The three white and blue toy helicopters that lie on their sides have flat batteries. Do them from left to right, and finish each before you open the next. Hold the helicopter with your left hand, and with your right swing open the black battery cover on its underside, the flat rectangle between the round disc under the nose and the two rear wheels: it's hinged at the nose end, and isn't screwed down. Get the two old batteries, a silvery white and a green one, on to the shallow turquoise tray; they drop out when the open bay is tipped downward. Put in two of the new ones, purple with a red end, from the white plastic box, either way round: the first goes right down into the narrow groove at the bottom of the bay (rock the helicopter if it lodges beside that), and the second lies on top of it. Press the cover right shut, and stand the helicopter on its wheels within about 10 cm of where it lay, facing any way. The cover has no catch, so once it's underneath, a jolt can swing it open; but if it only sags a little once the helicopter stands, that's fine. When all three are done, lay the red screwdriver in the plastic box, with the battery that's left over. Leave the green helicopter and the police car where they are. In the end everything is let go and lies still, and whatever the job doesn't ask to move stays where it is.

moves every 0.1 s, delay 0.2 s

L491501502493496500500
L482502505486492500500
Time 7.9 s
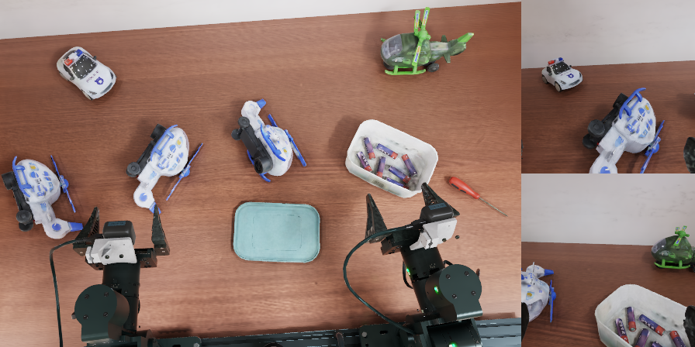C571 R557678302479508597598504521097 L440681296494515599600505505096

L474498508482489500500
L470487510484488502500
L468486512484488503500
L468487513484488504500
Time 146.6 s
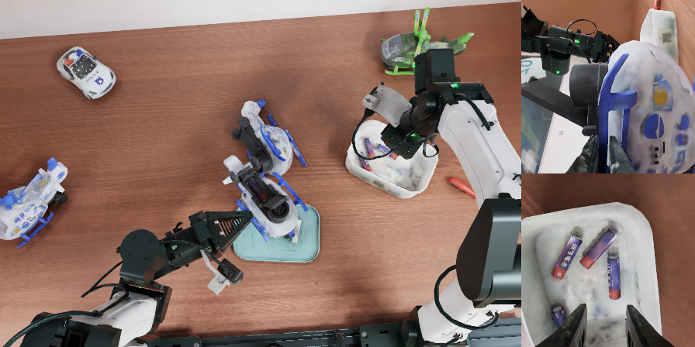C571 R567702337490598519561490579023 L495682293589505545498600494005

R507523493497495502500
R503521493497496503500
R500520494498497503500
R499520494498498503500
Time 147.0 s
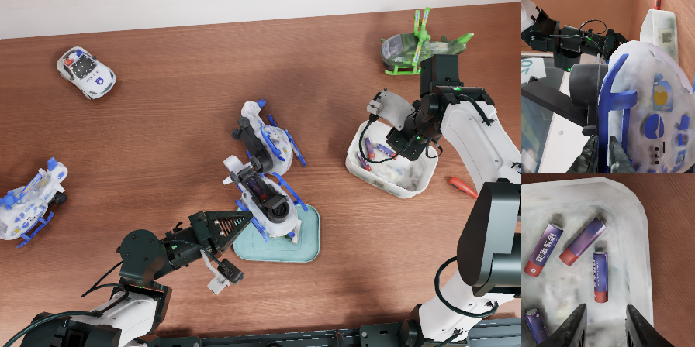C571 R570708338491598519558490581023 L495682293589505545498600494005

R499519492497498503500
R499518492497498503500
R499517492497498503500
R499517492497499503500
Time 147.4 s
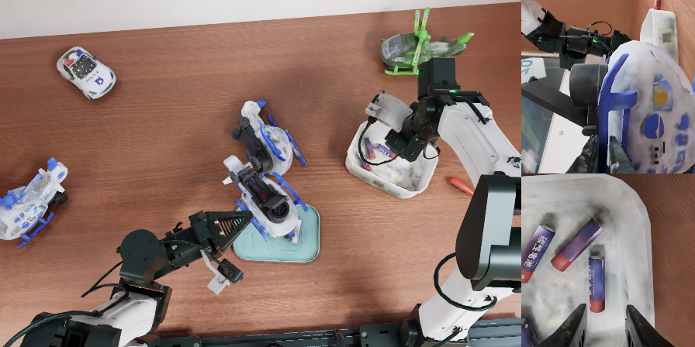C571 R570711339491598519558490581023 L495682293589505545498600494005

R499515492498499503500
R499513492498499503500
R499510491497499503500
R499509491497499503500
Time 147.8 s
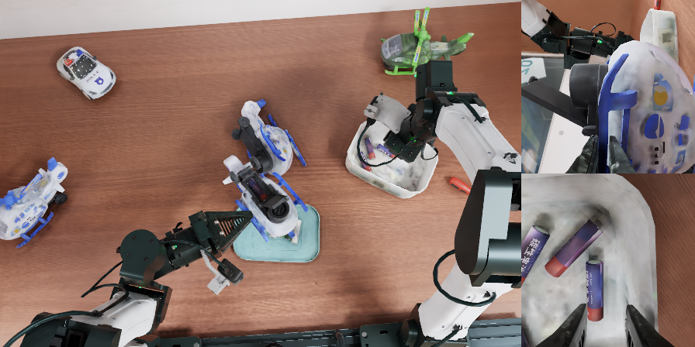C571 R570713339491598519558489581023 L495682293589505545498600494005

R499509491498499503500
R499508491498499503500
R498506493498499503500
R499502497
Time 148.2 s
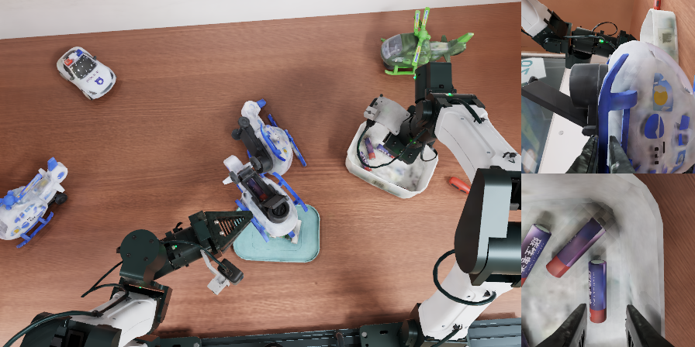C571 R570715337490598517558492581023 L495682293589505545498600494005

R499501498
R499501498
R499501498
R500501499
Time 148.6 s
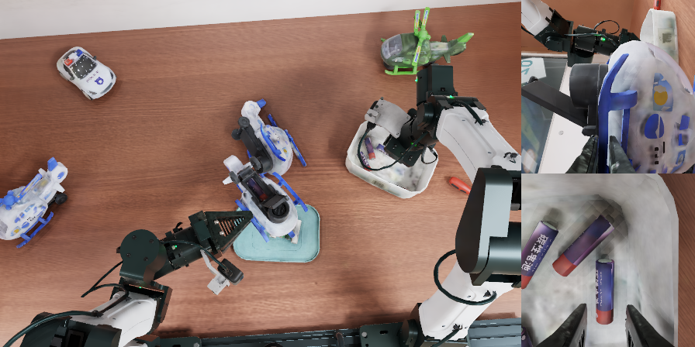C571 R570715337488598517557493582023 L495682293589505545498600494005

hold
R500507501
R500514502
R500517503
R499516501
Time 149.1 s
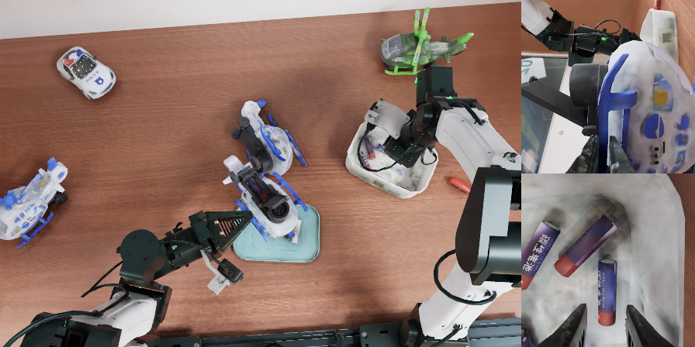C571 R570717337488598517557493582023 L495682293589505545498600494005

R498512502
R498509502
R498506502500499500495
R498503501500499500495
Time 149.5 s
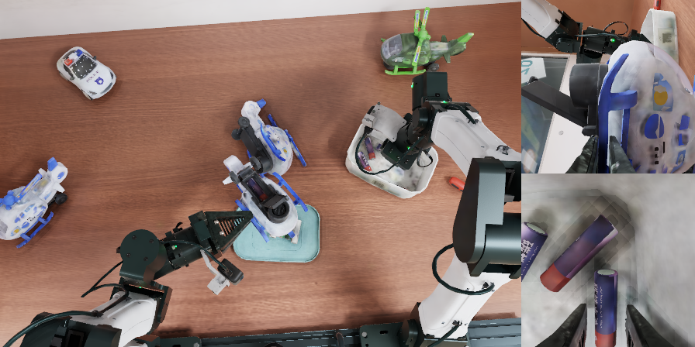C571 R570722338488598517557493582023 L495682293589505545498600494005

R498501502501499500495
R498500502
R498500502
R498500501
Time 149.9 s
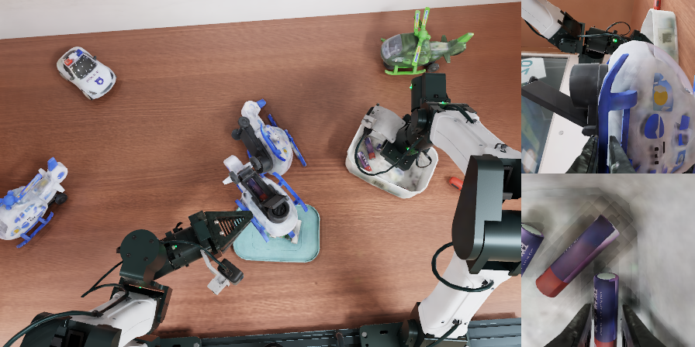C571 R570722338487598516557494582016 L495682293589505545498600494005

hold
hold
hold
hold
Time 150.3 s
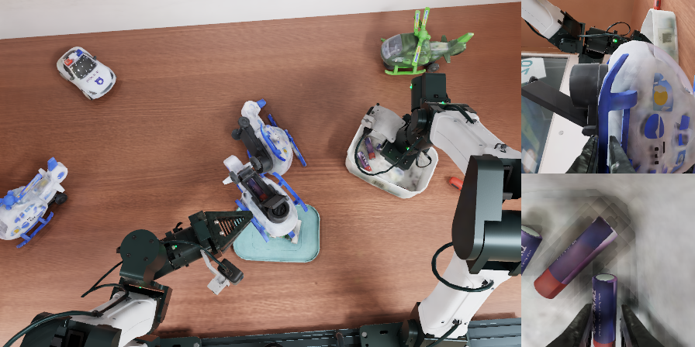C571 R570722338487598517557493582015 L495682293589505545498600494005

R500500500500500500495
R500500500500500500495
R500500500500500499494
R501500500500500499495
R501500500500500499495
R500485502502500499506
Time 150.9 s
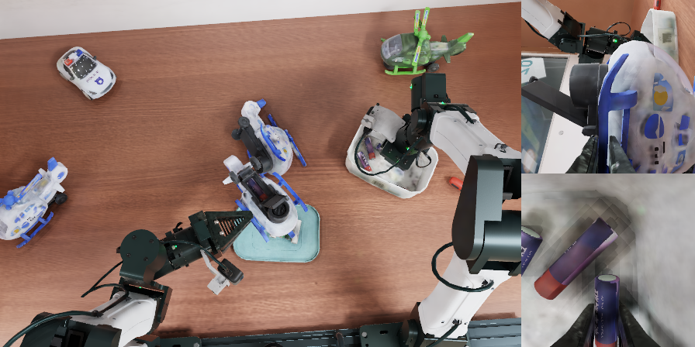C571 R570722338487598517557493582013 L495682293589505545498600494005

R499470503504500499500
R497457501504501499500
R495444503506501499500
R484439505507502500500
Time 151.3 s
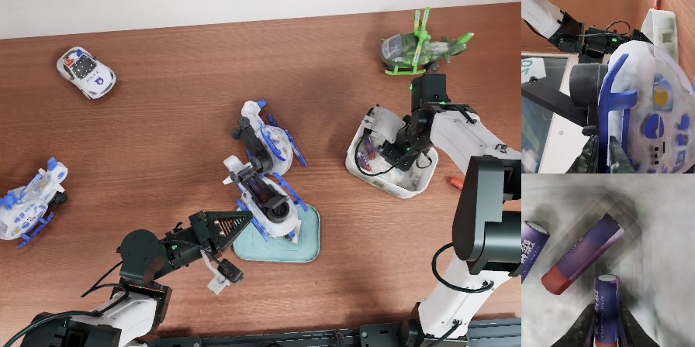C571 R569720335487598514557496582013 L495682293589505545498600494005

R475438505507503501500
R460441500505506502500
R452443498504509503500
R447443496504511504500
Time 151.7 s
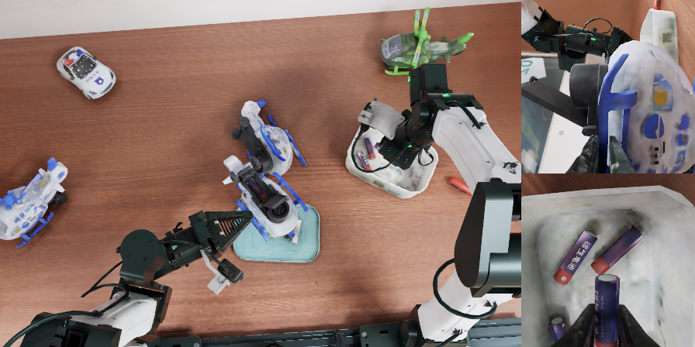C571 R561707332486598513556497583013 L495682293589505545498600494005

R447443496505513504500
R447443495505514504500
R447443494506514504500
R447444493506514505500
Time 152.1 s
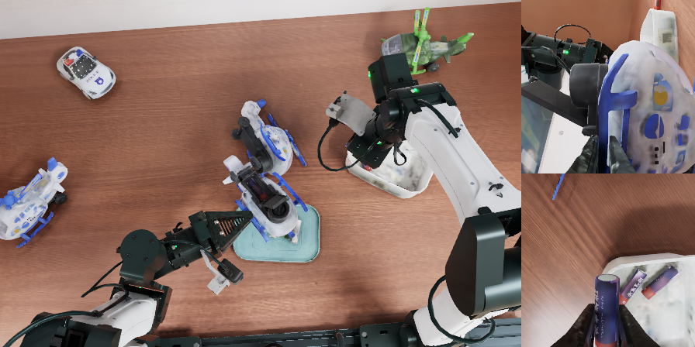C571 R540693327483598512560500580013 L495682293589505545498600494005

R447444491506515505500
R454449492506514505500
R460454493506514505500
R466459494506513505500
